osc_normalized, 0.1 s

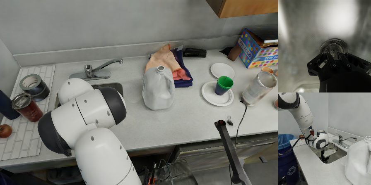R 589 82 -168, -1 0 -100, -98 19 1, 26. Camera 15 -5 824, 56 -19 -80, -33 -94 0

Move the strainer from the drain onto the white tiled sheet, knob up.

[0.001, 0.000, -0.004, 0.000, 0.000, 0.000, 0.41]
